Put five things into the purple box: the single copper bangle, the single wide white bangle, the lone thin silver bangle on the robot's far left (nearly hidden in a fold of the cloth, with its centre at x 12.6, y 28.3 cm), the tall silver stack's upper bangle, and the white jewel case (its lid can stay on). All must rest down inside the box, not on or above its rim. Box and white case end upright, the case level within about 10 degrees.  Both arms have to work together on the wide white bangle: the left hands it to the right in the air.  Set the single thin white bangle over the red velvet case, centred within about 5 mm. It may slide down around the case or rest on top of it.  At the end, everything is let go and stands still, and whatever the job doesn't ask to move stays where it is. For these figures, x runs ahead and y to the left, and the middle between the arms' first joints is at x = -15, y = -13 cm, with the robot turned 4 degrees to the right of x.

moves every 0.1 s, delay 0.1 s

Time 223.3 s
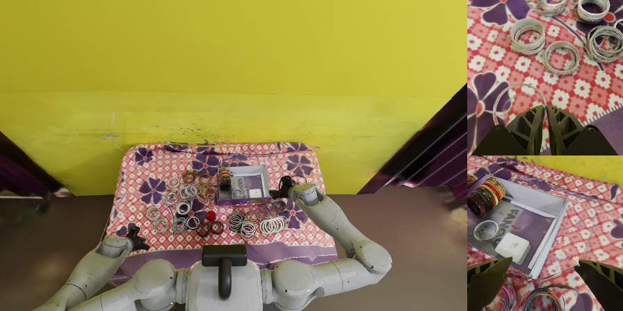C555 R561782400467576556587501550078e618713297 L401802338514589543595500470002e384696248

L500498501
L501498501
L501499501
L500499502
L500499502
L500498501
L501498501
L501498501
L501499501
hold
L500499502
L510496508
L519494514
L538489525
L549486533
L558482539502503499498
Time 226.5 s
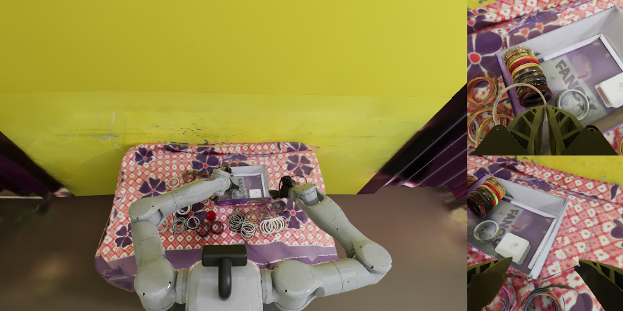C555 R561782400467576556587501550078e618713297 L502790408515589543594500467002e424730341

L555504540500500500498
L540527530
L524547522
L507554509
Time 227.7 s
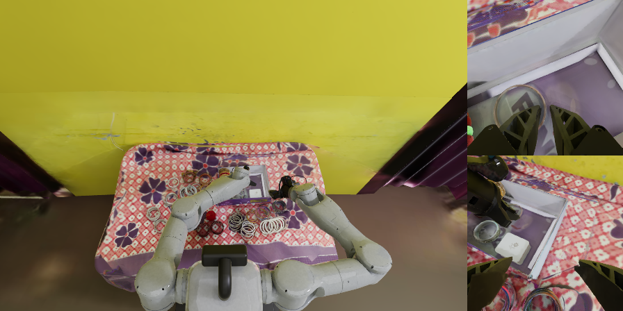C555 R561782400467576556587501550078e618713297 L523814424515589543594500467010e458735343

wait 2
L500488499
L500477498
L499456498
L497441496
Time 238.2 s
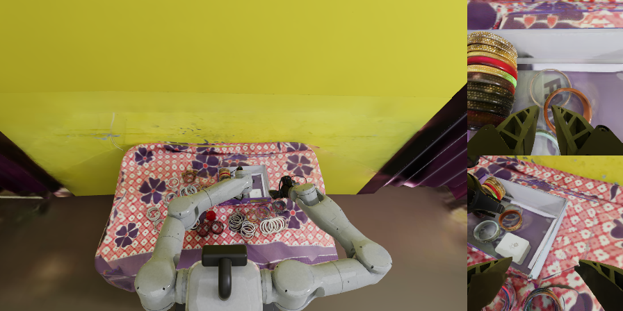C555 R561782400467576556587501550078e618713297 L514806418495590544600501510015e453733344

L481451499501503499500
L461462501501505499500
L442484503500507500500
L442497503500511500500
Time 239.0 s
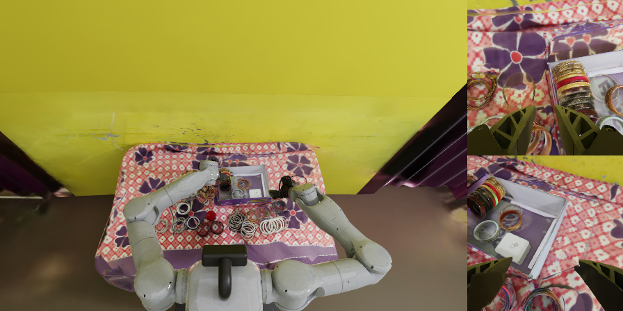C555 R561782400467576556587501550079e618713297 L478790419506590544599500488022e416726338

L437507502499511501500e461498474
L436507502499510500500
L436507502499510500500
L435508502498510501500
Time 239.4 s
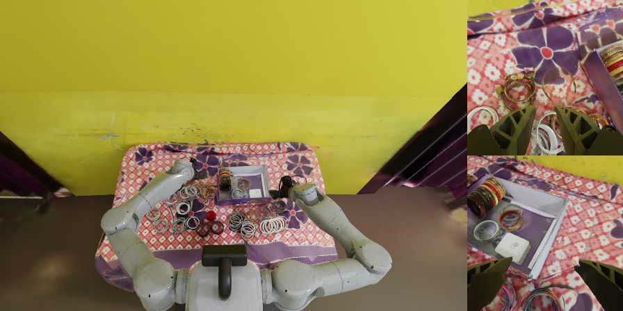C555 R561782400467576556587501550079e618713297 L453792420513590543596500471023e400724328

L434509502498510501500
L434509503499510501500
L438516502499509501500
L444522502498508501500
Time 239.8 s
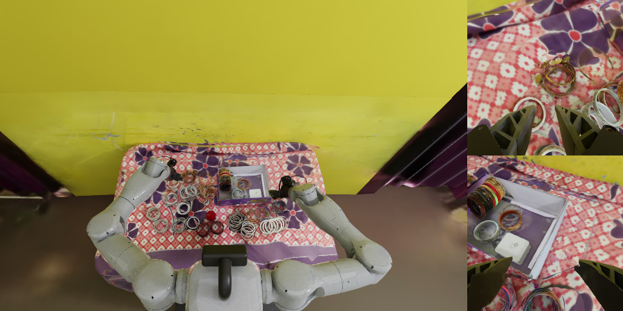C555 R561782400467576556587501550079e618713297 L428795421520590539589500455023e393720322

L459521501498505501500
L471517501
L488509500
L495505498
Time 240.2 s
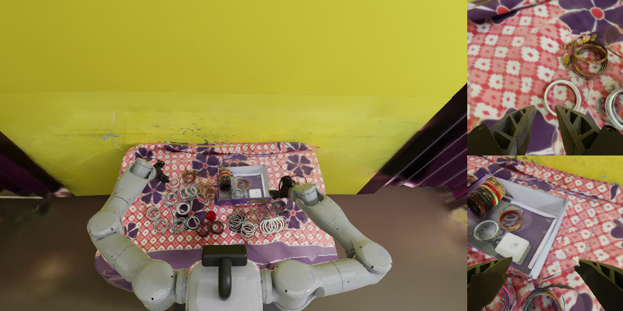C555 R561782400467576556587501550079e618713297 L413802421521590537587500450023e393719322

L501502499
L501502499
L501502499
L500502499
L500502499
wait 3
L503510503
L507518507
L508525508
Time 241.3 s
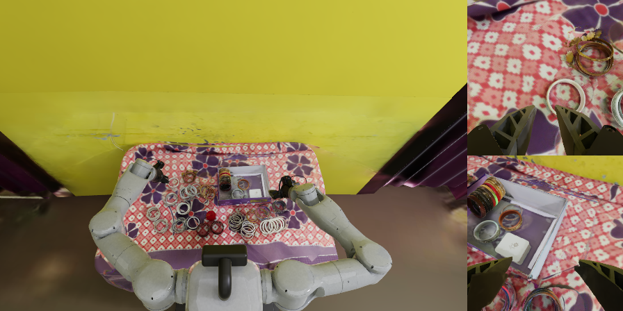C555 R561782400467576556587501550079e618713297 L414805422521591537586500450023e395720323

L506526509
L503521506
L502514504
L500506502500500500477
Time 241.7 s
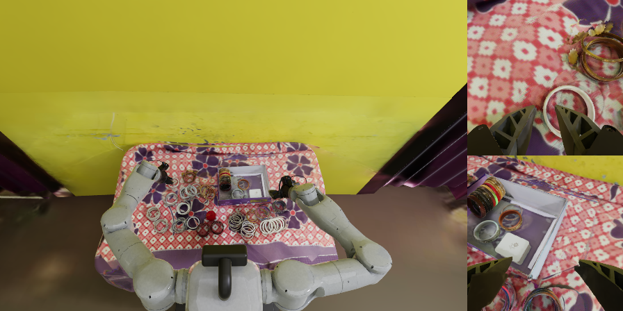C555 R561782400467576556587501550079e618713297 L416813425521591536586500450023e400724328

L500503500500501500477
L499501500500500500489
hold
hold
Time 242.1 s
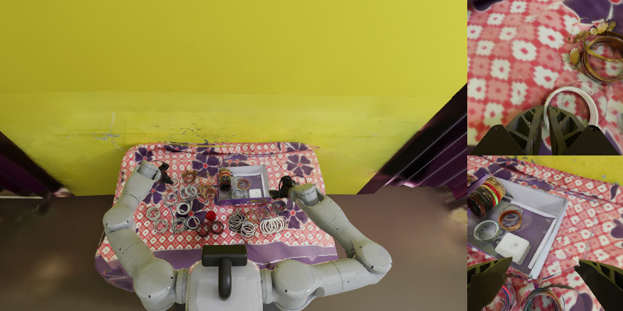C555 R561782400467576556587501550079e618714297 L416814426522591536586500449003e401724329

hold
R491498500501500500500 L499489499
R481496499502499500500 L499477499
R461492497503495500500 L505455501502505499497
R450490497504492499500 L511441501504509498497
R440487497505491499500 L532447496506512498497
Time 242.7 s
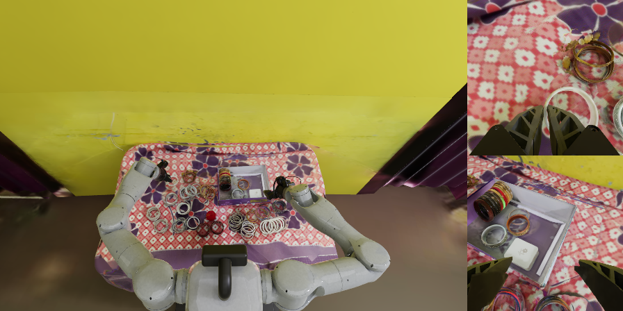C555 R552781399466574558585498552079e617714300 L417803425523590536584500446003e398720326

R437486497506491499500 L551460490506515497497
R434485496506490500500 L567473485505517497497
R435485495506490500500e484519528 L567478486506516497497e499503498
R436485496506490499500e481522530 L569483485505516497497e502507501
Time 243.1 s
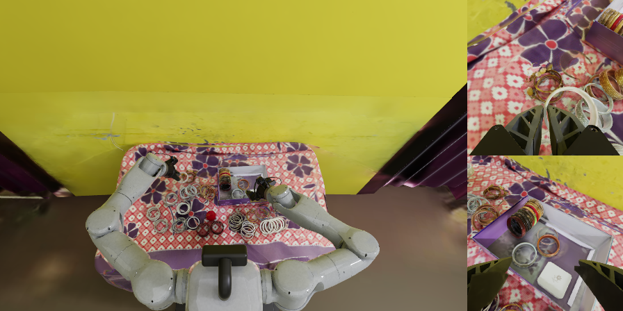C555 R528775398460570559578492562079e612718310 L437789421533587537571502430003e394714323

R434488494506490500500 L568484484505516497497
R434491498506491500500 L566484485505515497497
R435494501505491500500 L563484486505515497497
R441502507505491499500 L547487490504511498497
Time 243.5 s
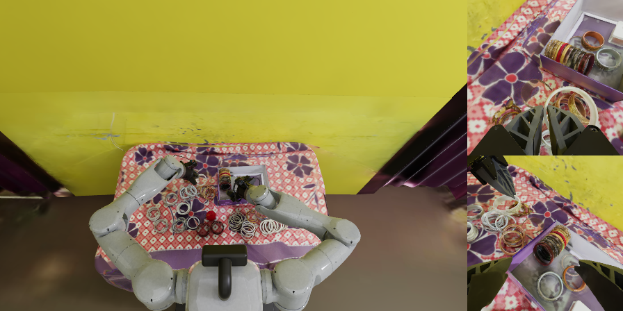C555 R503771397453565560570486570079e603725322 L464783416544583534555505417003e396716325

R447507513505492499500 L533490493503506499497
R461509511503495499500 L515494498
R473506508502497500500 L506497498
R487503505
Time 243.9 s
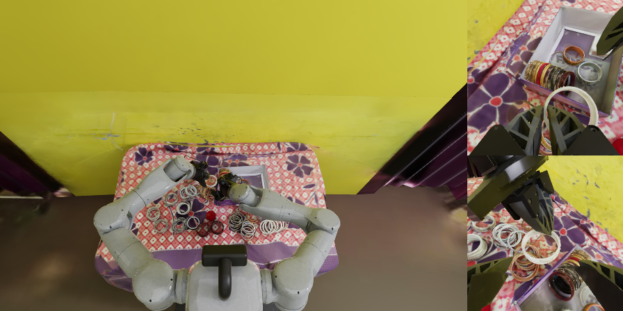C555 R484773400449562559563481575079e591729333 L475780414548581533548507413003e398716328

R495501501
hold
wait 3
R493503506
R488507512
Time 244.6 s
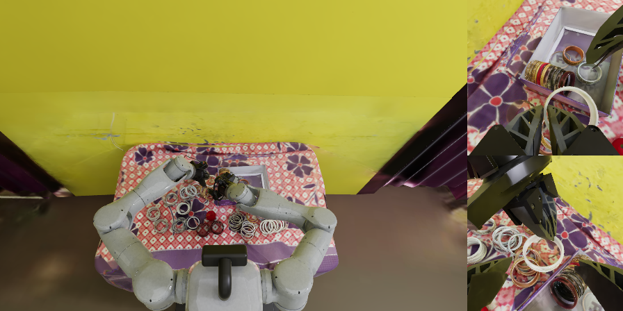C555 R482774401448562559563480575079e588730335 L475780414548581533549507413003e398716328

R485512515
R485515516
R489513512
R493509508
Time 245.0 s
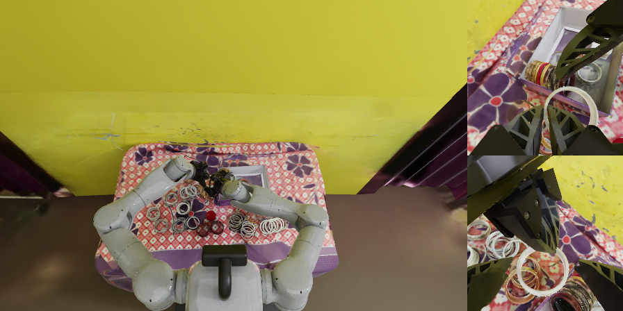C555 R476778407448562559562480576079e582731338 L475780414548581533549507413003e398716328

R497505504500499500460
R499503501500499500460
R501501500500500500460
R501501501500501500460
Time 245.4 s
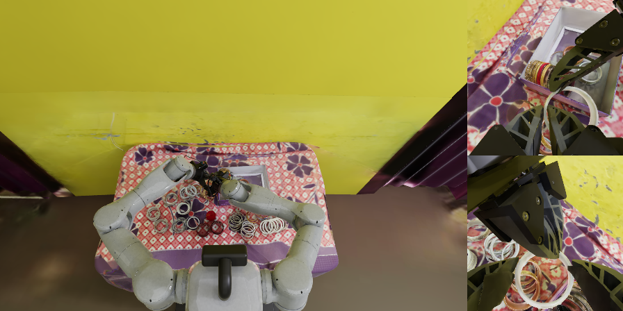C555 R474780408447562559562480576063e580732339 L475780414548581534549507413003e398716328

R501501501500501500460
R501501501500500500460
hold
R502501501
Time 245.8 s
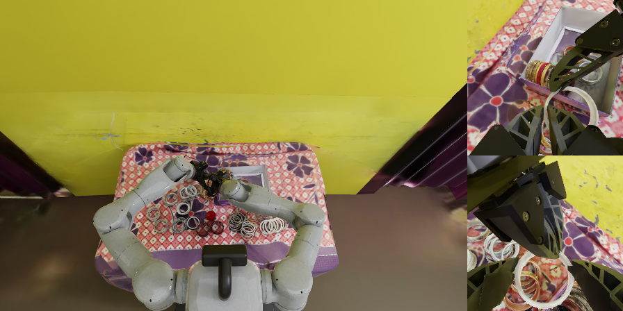C555 R474780408447561559562480576063e580732339 L475780414548581534549507413003e398716328

R502501500
R502501500
R502501501
R502501501
R502501501
R502501501
R502501501
L501500500500501500514
L501500500500501500513
L500500500500500500510
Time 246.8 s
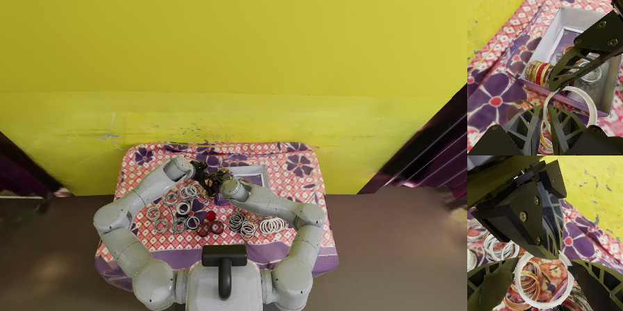C555 R475780409447561559562481576063e580732339 L476780413548581533548507413010e398716328

L498501501
L498501501
L498501501
L499501501
L494493498
L489485494
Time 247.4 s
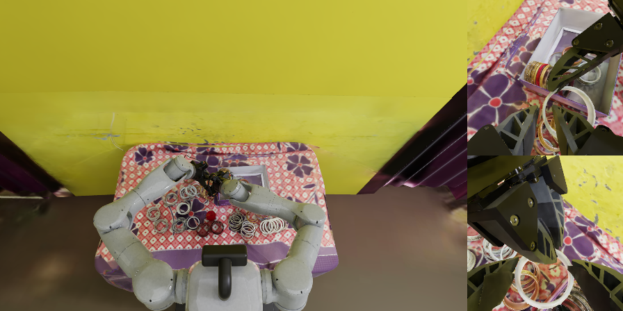C555 R475780409447562559562481576063e580732338 L475780413548581533548507412015e397716327

R511500499499505501490 L474484486500501501500
R523500499498509501490 L462487478499502502500
R539503503495517502490 L458503468497507507540
R550504508494523503490 L464515459496514511540
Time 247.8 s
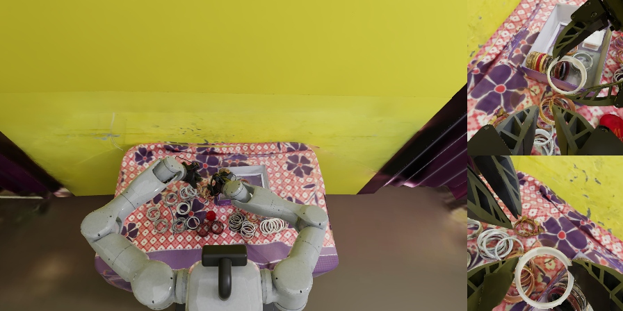C555 R482780409453562562570483570063e583733336 L464775406547583530545507411022e391712320

R553505514493525504490 L476527452495516512540
R552506518493526504490 L484532451495515512525
R552506522494526504490e501517490 L491535448494516512513
R552507521494526504490e498517492 L492535449494516512500
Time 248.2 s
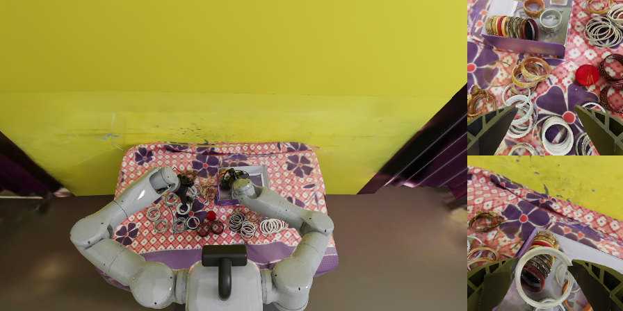C555 R503781416474567570591491541063e587737332 L455786387537592515523506403070e387710314

R551509520493526504490 L493532452495514512500
R549507521493526504490 L493529454495513511500e497508494
R549511522494526504490 L495521465496509507500e497509494
R547515521494526504490 L498514474497505503500
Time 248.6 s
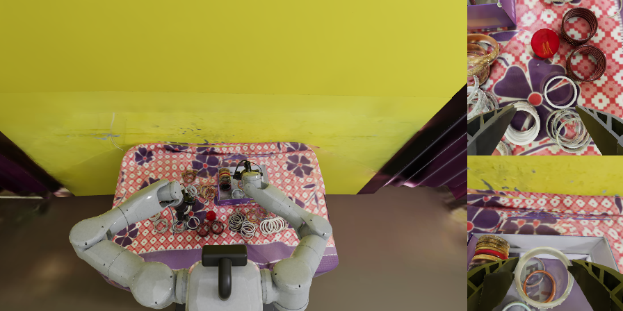C555 R524784425498573569600498505063e585741330 L452798368523597502503501400072e386711312

R534535515495520503490e482516501 L498507488499502502500
R521549512496514502490e479521499 L499503495
R507555502496507502490
R501546500498503501490
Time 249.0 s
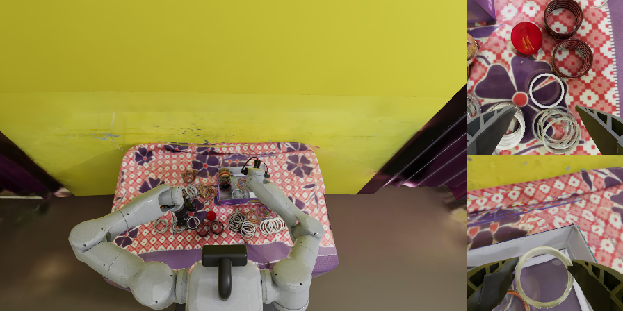C555 R537798432512576563598501480063e579746331 L452800364521598500500500400072e385712311

R498533499
R498523499
R499511500500500500514
R499505499500500500509
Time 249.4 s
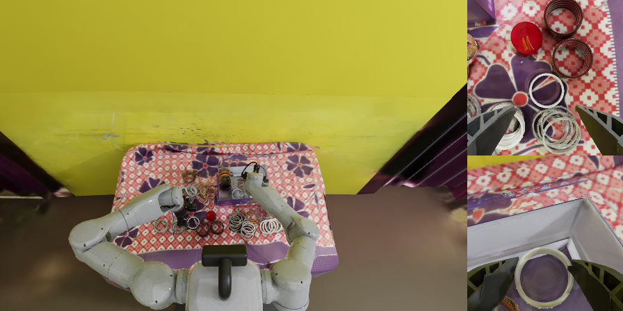C555 R537809432513577562598501478064e576749330 L452800364521598500500500400072e385712311

R498502499500499500507
R498502499
R499502499
hold
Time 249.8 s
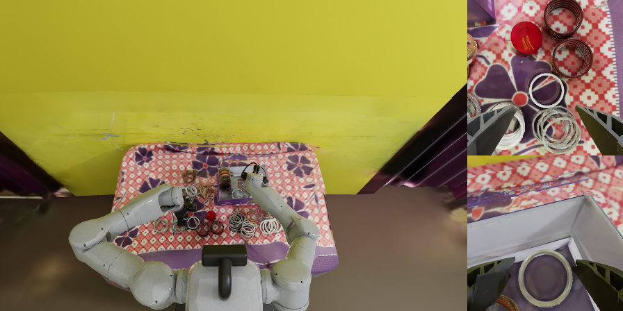C555 R537810432513577563598501479072e576749330 L452800364521598500500500400072e385712311

hold
R500489497 L503511500
R499478496 L507522499
R499459495 L508531497
R498447493 L508534498
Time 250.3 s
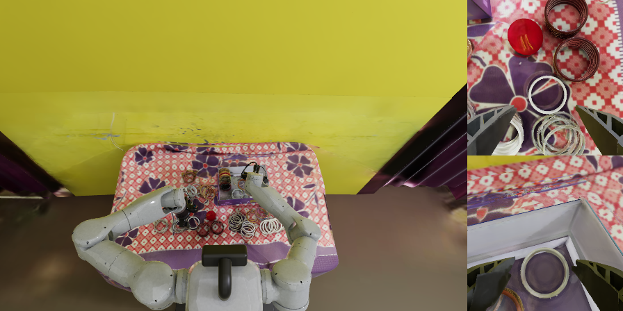C555 R537805430513578562598501479072e578749330 L454806364520598500500501400072e386714313

R498451496 L506527498
R498464498 L504518498
R500482499e500499500 L502508500500500499460
R500492501e499501500 L500503500500500499460
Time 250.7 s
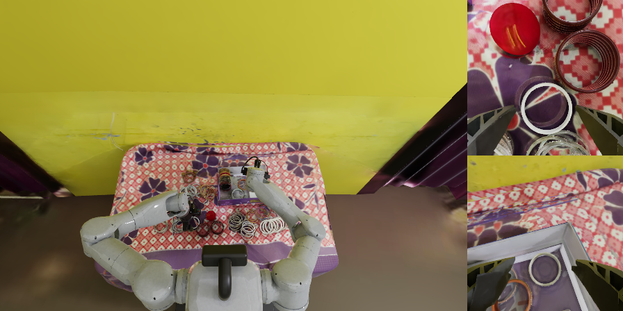C555 R536789428513577562598501479072e581746330 L456815363521598500499500400067e389718316

L499500500500500500460
L499500500500500500460
L499500500500500500460
hold
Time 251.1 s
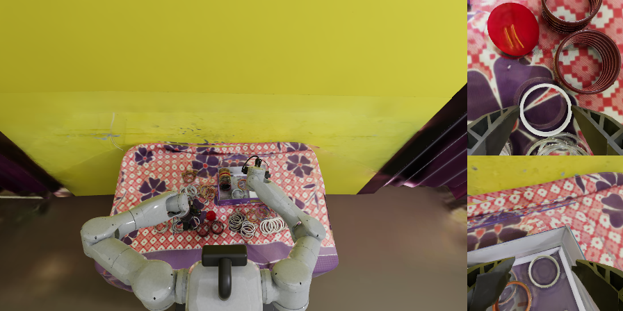C555 R537788428513577563598501479072e581746330 L456815363521598500499500400061e389718316

hold
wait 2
L501497502
L504494504
L504484506
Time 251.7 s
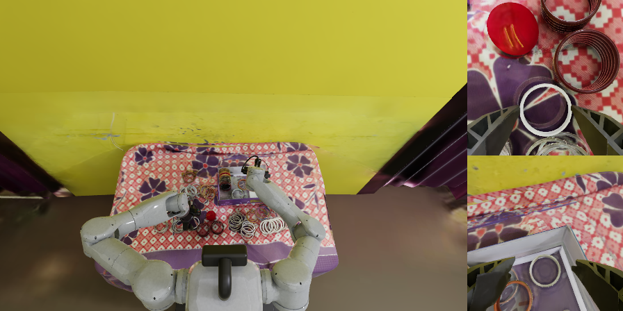C555 R536788428513577562598501479072e581746330 L456815363521598499499500400061e389718316

L504475505
L508467506501506500490
L513464506501512500490
L525478510501518499490
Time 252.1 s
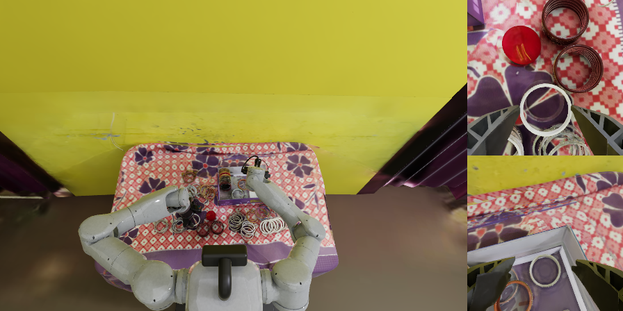C555 R536788428513577562598501479072e581746330 L458805365520598498493499400061e390715318

L534493512501522499490
L537501512500523500490
L536502513500523500490
L529502511501517500490e527507523
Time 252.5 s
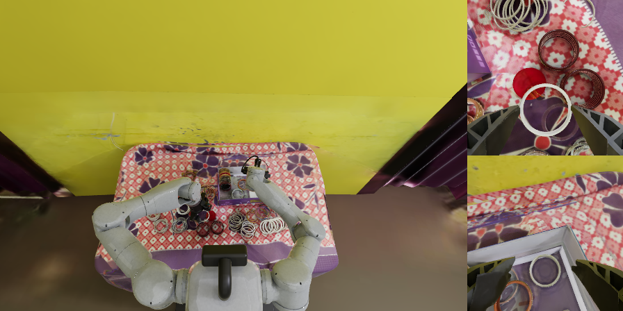C555 R536788428513577562598501479072e581746330 L471802369520598492462500407061e398713328

L522502509501512500490e521508515
L514501504499506499490
L506499502
hold
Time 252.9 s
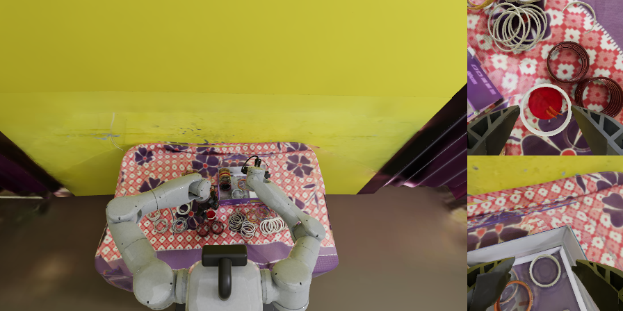C555 R536788428513577562598501479072e581746330 L478803372518598489449500414061e406714335

hold
hold
hold
hold
hold
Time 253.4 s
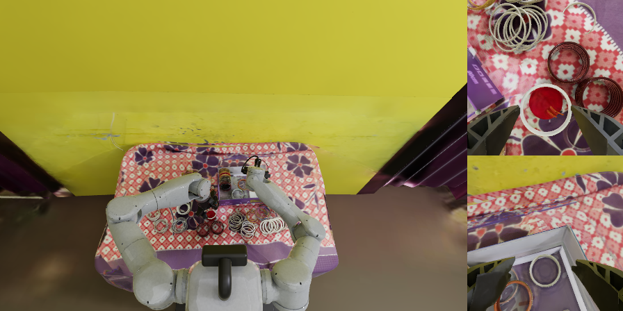C555 R536788428513577562598501479072e581746330 L478803372518598489449500414061e406714335

L501507500
L501515500
L500518499
L499516499
L500513500
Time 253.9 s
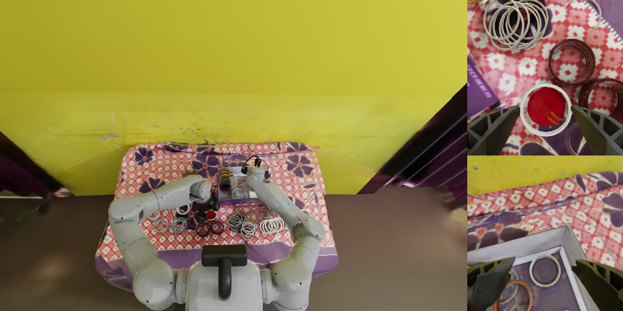C555 R536788428513577562598501479072e581746330 L479808372519598489449500414061e407717335

L500512500
L499511500
L499510500
L499506501501500501514
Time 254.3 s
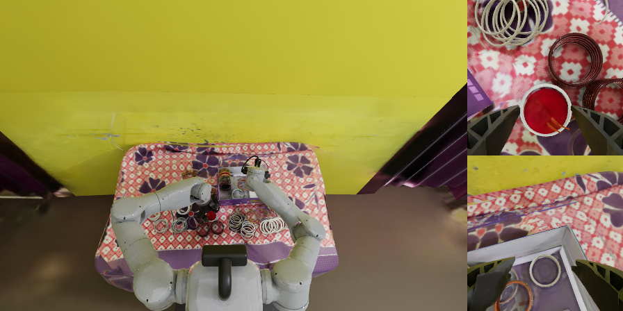C555 R536788428513577562598501479072e581746330 L479812372519598489449500414061e408718335

L500503501501500501507
L500501500500500500505
hold
hold
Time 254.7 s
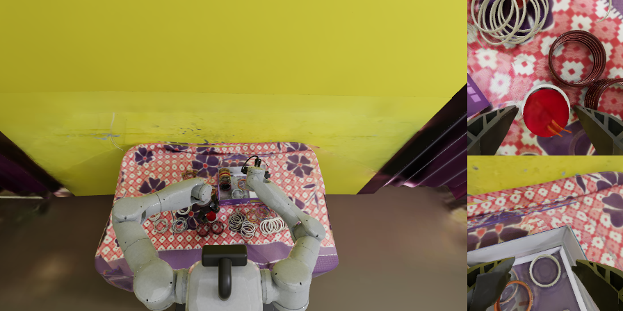C555 R536788428513577562598501479072e581746330 L479813372518598489449500414068e408719336

hold
L499489501
L499478501
L496462501
L491452499
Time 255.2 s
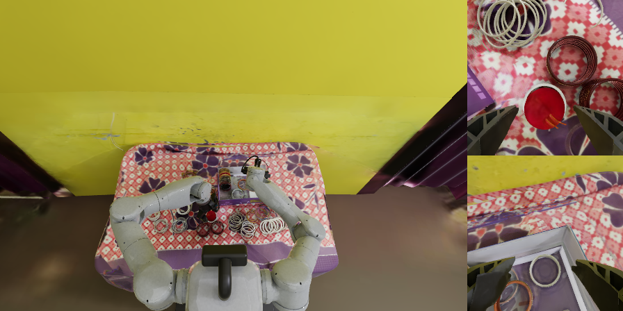C555 R536788428513577562598501479072e581746330 L478807371518598488449499414067e406716335

L489459499
L489471499
L493486498
L498494501
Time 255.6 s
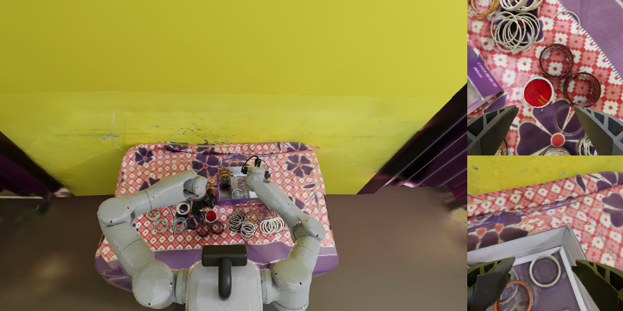C555 R536788428513577562598501479072e581746330 L474794370518598489449499414067e401710331

hold
hold
hold
hold
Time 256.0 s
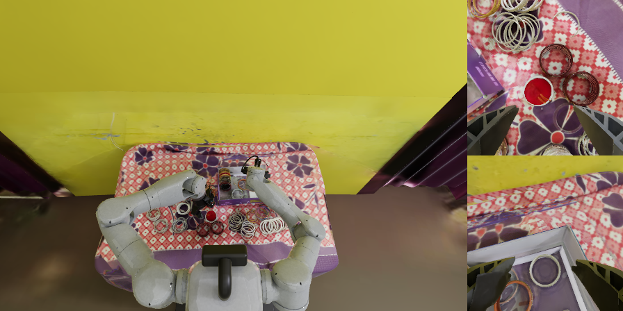C555 R536788428513577562598501479072e581746330 L474793370518598489449500414067e401710331

hold
hold
hold
hold
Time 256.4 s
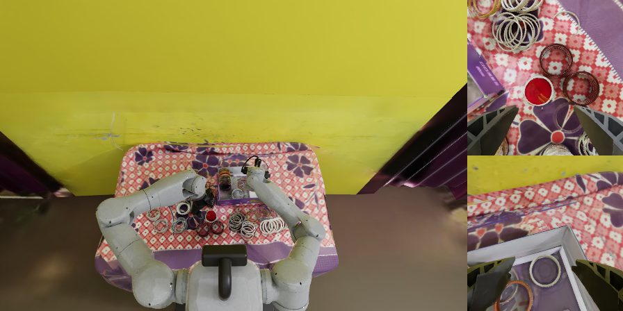C555 R536788428513577562598501479072e581746330 L474793370518598489449500414067e401710331

hold
hold
hold
hold
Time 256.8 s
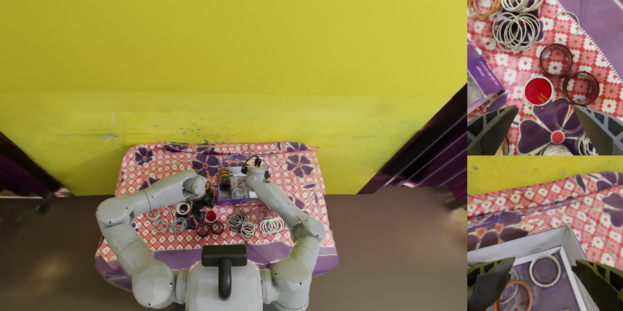C555 R536788428513577562598501479072e581746330 L474793370518598489449500414067e401710331

done
